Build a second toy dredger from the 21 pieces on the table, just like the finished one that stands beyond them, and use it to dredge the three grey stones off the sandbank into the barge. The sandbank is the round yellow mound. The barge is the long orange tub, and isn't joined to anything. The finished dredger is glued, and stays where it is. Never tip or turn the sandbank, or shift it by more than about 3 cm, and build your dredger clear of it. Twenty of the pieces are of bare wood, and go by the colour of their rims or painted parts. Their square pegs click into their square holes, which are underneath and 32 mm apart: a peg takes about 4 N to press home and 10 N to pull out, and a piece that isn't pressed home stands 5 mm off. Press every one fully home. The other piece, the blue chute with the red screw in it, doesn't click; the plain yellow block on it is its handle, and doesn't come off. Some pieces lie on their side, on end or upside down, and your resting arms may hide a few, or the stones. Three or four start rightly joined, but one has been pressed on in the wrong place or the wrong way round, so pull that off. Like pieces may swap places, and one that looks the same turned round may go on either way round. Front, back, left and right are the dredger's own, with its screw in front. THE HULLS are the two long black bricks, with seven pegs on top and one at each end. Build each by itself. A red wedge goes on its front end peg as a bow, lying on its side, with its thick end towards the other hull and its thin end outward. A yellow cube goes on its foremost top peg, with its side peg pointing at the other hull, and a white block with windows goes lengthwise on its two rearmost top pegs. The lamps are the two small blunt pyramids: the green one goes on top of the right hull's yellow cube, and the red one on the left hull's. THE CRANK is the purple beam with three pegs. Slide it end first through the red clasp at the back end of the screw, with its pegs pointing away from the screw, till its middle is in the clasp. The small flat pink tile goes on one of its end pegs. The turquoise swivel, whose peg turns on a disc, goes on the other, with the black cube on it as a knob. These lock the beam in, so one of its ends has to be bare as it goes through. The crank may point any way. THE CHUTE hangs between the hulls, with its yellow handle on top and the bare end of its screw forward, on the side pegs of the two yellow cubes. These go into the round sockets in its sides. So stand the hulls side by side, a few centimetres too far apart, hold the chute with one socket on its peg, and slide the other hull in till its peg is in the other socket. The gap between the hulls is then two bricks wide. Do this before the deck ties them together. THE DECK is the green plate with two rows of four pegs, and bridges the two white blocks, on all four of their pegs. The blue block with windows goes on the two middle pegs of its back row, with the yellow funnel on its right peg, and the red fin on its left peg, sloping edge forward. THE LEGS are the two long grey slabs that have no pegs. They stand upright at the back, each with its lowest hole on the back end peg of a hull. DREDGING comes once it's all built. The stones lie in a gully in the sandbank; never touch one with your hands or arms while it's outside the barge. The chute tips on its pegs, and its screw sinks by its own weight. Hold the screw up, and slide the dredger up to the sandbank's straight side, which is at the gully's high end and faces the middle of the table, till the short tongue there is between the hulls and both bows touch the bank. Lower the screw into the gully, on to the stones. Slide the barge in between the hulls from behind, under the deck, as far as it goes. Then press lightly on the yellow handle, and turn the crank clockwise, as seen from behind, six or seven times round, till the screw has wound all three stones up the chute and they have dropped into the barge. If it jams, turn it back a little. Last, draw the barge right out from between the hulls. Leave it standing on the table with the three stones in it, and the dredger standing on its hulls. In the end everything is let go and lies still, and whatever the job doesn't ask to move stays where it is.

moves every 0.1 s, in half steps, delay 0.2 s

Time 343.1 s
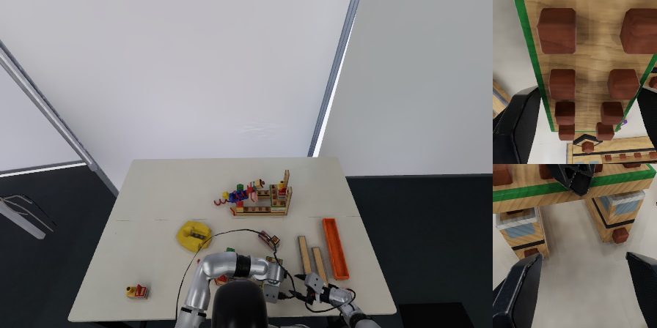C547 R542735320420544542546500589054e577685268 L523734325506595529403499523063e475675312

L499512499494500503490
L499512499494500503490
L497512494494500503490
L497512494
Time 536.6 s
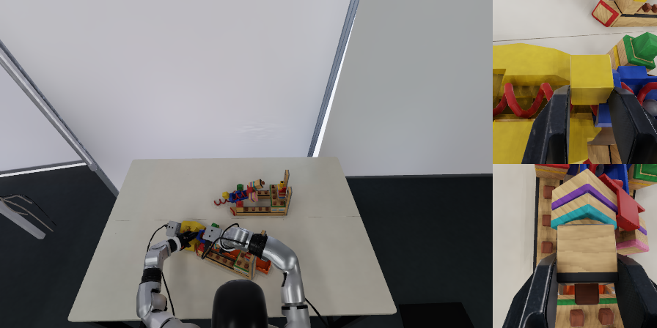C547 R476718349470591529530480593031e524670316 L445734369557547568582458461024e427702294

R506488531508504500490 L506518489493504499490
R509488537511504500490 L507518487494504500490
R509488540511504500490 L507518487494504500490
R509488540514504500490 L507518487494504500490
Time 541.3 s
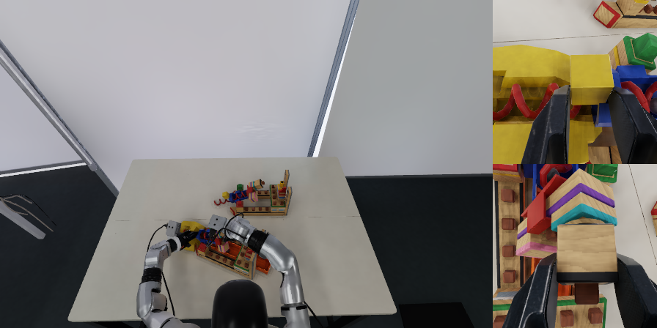C547 R480717360470590532532477592031e523669315 L445734370556547568582458461024e427702294

R517546491 L506518486492504500490
R511542480 L508518486492504500490
R503534466 L506518486493504499490
R494526458 L506518486493504499490
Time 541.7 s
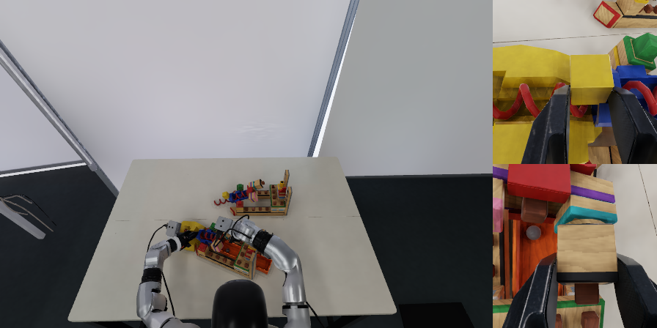C547 R484725361471590531531478592031e527674317 L445734370556547568582458461024e427702294

R485516446 L506518486493504499490
R480508441e510522501 L506518486492504500490
R483500455e506516503 L506518486492504500490
R480488463 L507518487492504500490
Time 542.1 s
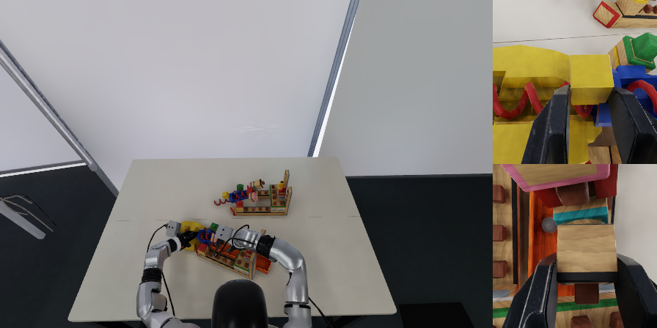C547 R484729355472590534532475592031e531676317 L445734370556547568582458461024e427703294

R480482469 L507518487492504500490
R480482472 L507518487492504500490
R481482476 L508518489492504500490
R476470479 L508518489493504499490
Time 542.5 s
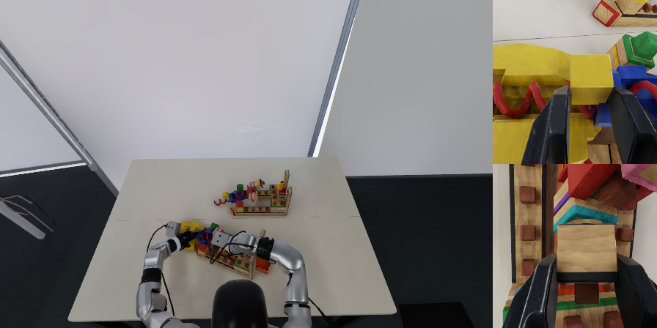C547 R482729350473590534532475592031e530678317 L445734369556547568582458461024e427702294

R472458480 L508518489493504499490
R482468490 L508518489494504500490
R486476494 L508518489493504501490
R493486499 L508518489493504501490
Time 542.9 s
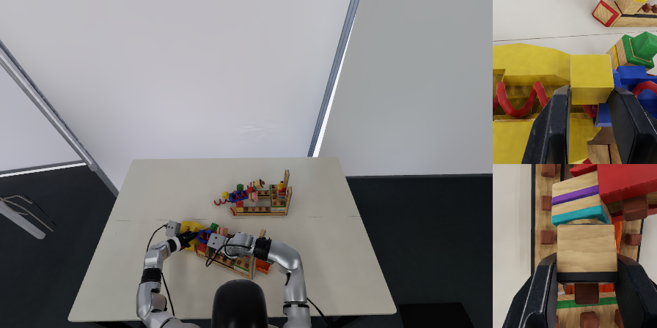C547 R479726347472591532531477592031e529677317 L445733369557547568582458461024e427702294

R499492499 L508518489492504500490
R499492499 L507518490492502500490
R499494499 L507518490494502500490
L508518489494504500490
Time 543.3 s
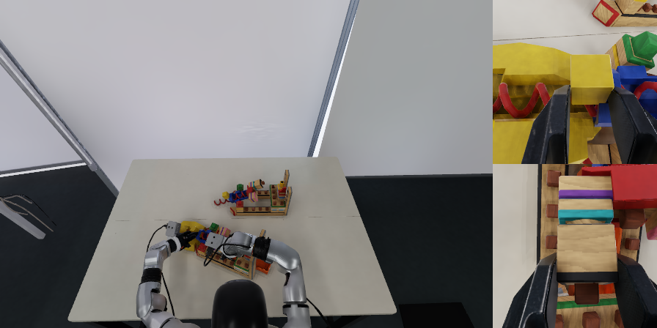C547 R477724346471590532531477592031e528676317 L445734369557547568582458461024e427702294

L508518489494504500490
L508518489492504500490
L507518490493504501490
L507518490493504501490
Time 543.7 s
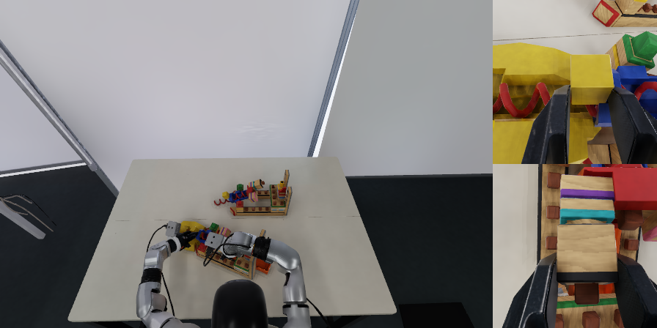C547 R477723346471590532531477592031e528676317 L445734369557547568582458461024e427702294

L508518489494504500490
L508518489494504500490
R500498503 L507518490494504500490
R500498506 L508518489492504500490
R500498506500500500515 L508518489492502500490
R500500506501500499515 L508518489493504501490
R501502504501500499511 L508518489492504500490
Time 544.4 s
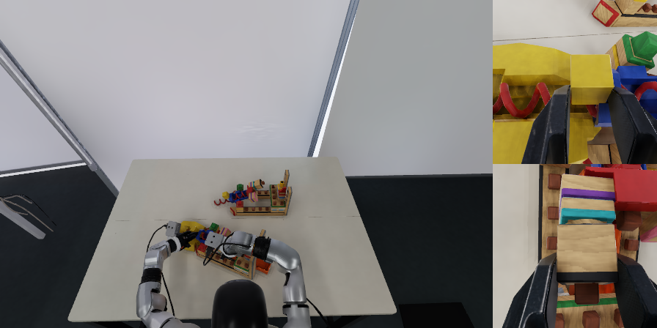C547 R477723346470590531531478593033e528675317 L445734369557547568582458461024e427702294

R504506504 L507518490493504499490
R503506503 L507518490493502499490
R503506503 L508516489494504500490
R504506501 L511516489494504500490
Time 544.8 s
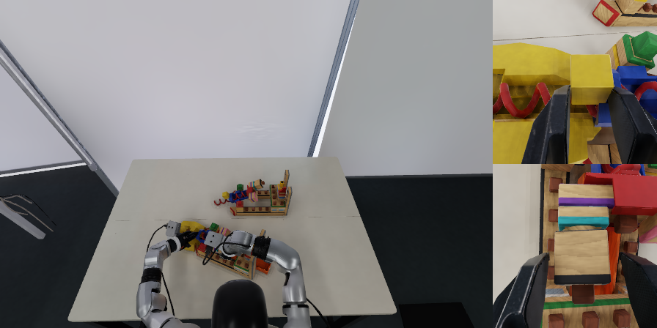C547 R477722346470590531531478593045e527675317 L445734369557547568582458461024e427702294

R503482500 L508518489494502500490
R503460500 L508518489493502499490
R507426499500500503528 L507518490493504499490
R510406496497502509528 L507518490492504500490
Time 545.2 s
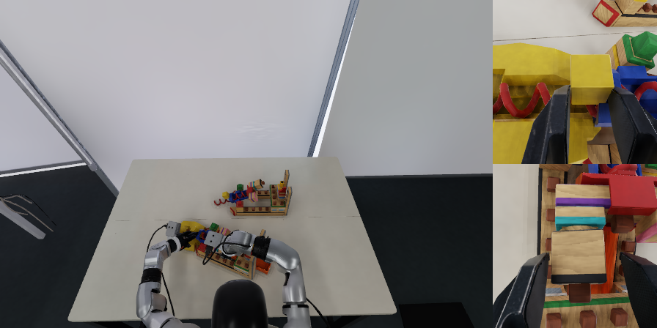C547 R477721347471590532530477593045e528673317 L445734369556547568582458461024e427702294

R539402483494500517516 L508518489492504500490
R566408473493498524500 L508516489494504500490
R575432467495496526500 L508518489494504500490
R560454459495492523500 L508518489493504501490
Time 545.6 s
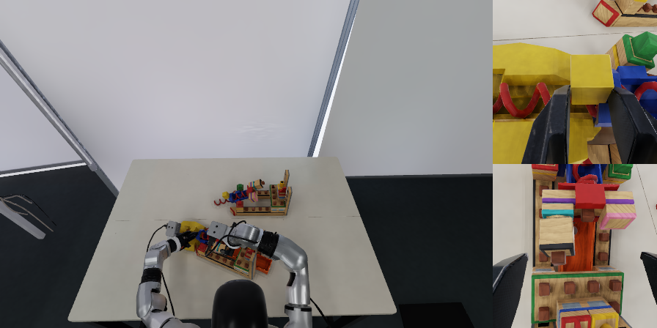C547 R483704348466588534534478591073e533665314 L445734369557547568582458461024e427702294

R555466461495492520500e582494460 L508518489493504501490
R532480473496492513500e552492470 L508518489493504501490
R535486473496494513500 L507518490494504500490
R549490473493496516500 L508518489493504499490
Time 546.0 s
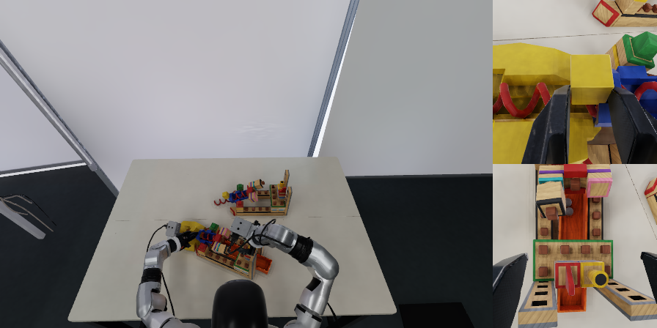C547 R495695344455583532537484592073e549663309 L445734369557547568582458461024e427702294

R566484473493500518500 L506518489493502501490
R561494470493498518500 L508518489493504501490
R561508467490500521500 L508518489493504501490
R555514470492502520500 L507518490493502499490
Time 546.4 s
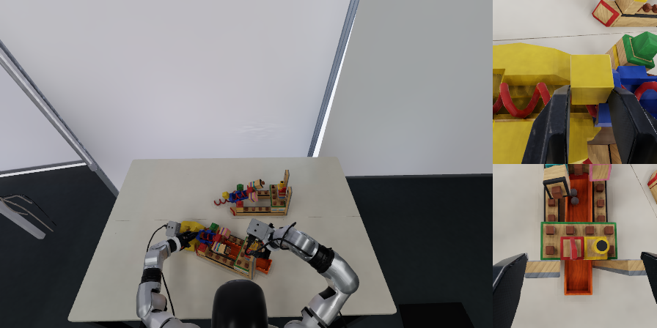C547 R507692339446579530538492592073e561664300 L445734369557547568582458461024e427702294

R537534474492500514500 L506518489493502499490
R522554477492500511500 L507518490493504499490
R521570481490502510500 L508518489493504499490
R513550487493502507500 L508518489494504500490
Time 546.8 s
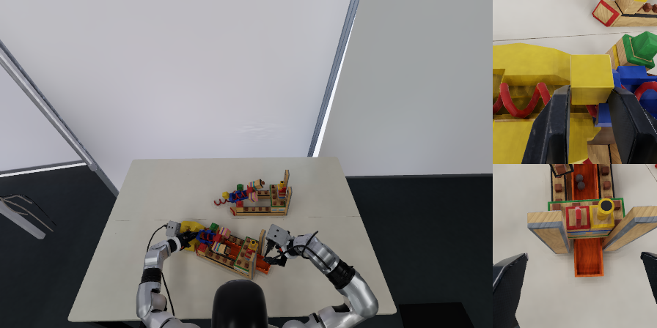C547 R517696335439575527542501591073e570668289 L445734369556547568582458461024e427702294

R508552494 L510516490494504500490
R513564498 L508518489493504501490
R518580498 L507518490493504501490
R518580504503498503500 L508518489493504501490
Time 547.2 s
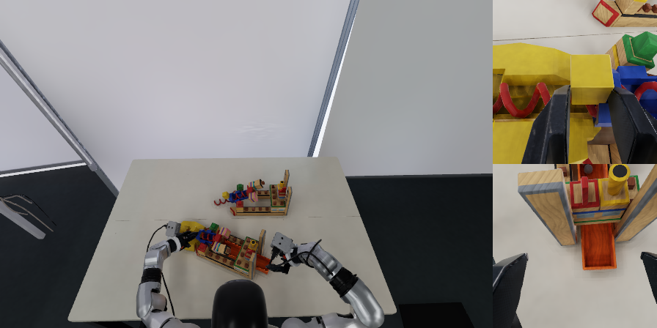C547 R520707333437574525543506590073e573670284 L445734369557547568582458461024e427702294

R518580507 L506518489493502501490
R521578510507498501500 L508518489493504501490
R513550507 L508518489493504499490
R510544507 L507518490493502499490
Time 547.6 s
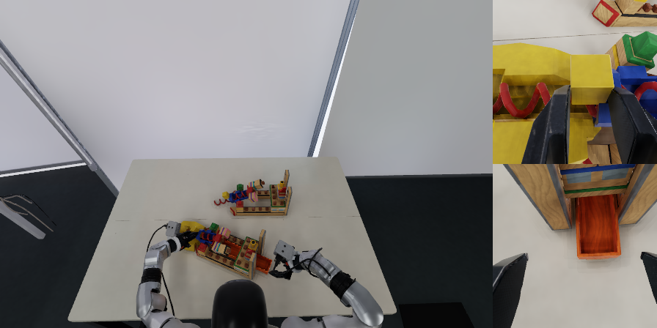C547 R524721333436573524542506591073e574673283 L445734369557547568582458461024e427702294

R507544507503498500500 L508518489493504499490
R507550507503498500500 L508516489493504499490
R509542506 L508518489493504499490
R507528504503500500500 L510516490494504500490
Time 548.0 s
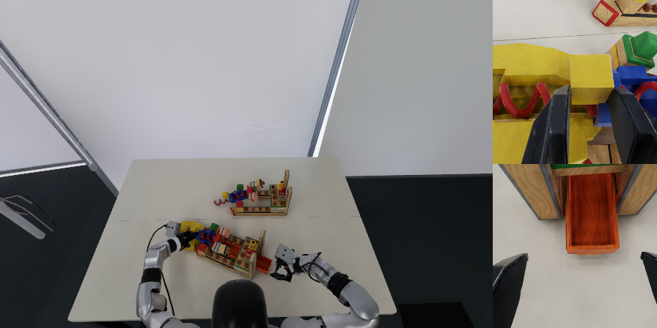C547 R525730334436572526540503591073e574676285 L445734369556547568582458461024e427702294

R503524503 L510516490494504500490
R497522503501500499500 L508518489494504500490
R496522501 L507518490492502500490
R499520501 L507518490492502500490
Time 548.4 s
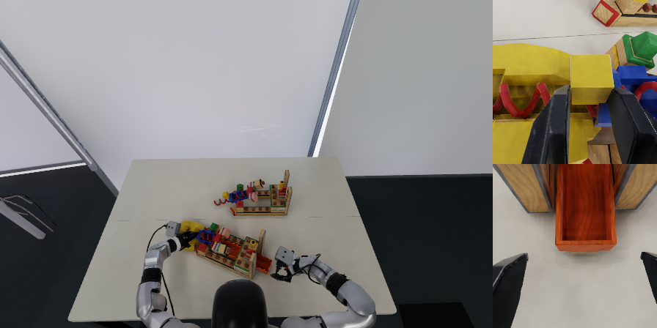C547 R525734335435572527539501592073e573679287 L445734369557547568582458461024e427702294

R500520500500500500500 L508518489492504500490
R499520501 L508518489494504500490
R500518500 L508518489494504500490
R500512497 L508518489494504500490
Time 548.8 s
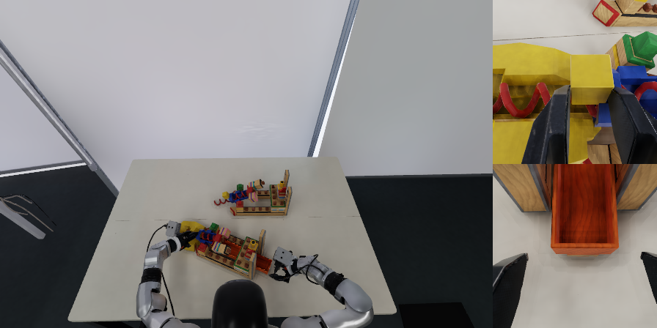C547 R524737336436572527538499592073e573681289 L445734369556547568582458461024e427702294

R501508496 L507518490493502499490
R501506496 L507518490492502500490
R501506496 L506518489492504500490
R501506496 L508518489493504499490
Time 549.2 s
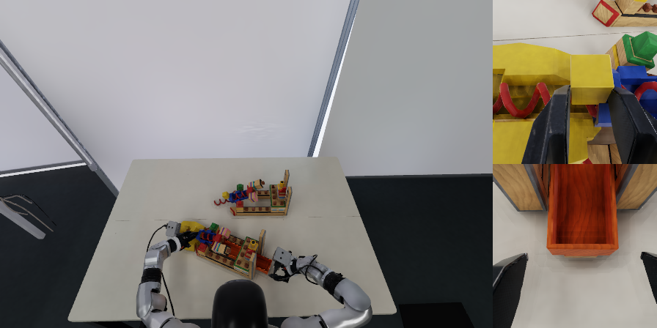C547 R524738337436571528538499592073e573682289 L445734369557547568582458461024e427702294

R500506494 L508518489494504500490
R500504494 L508516489494504500490
L508518489494504500490
L508518489494502500490
